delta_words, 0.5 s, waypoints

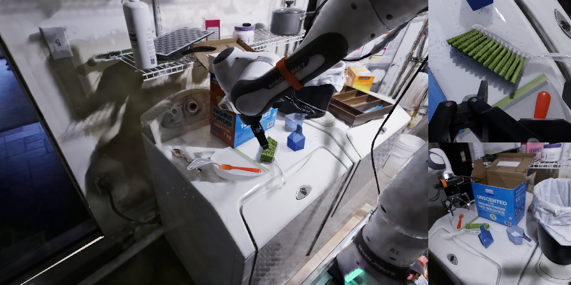R 178 455 643, 46 88 13, 14 8 -99, 87. Camera 567, 0 59 81, 100 -1 0

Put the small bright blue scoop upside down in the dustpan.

R right 128 up 9 away 73 tipaway 3 ccw 21 tipright 23 close 1
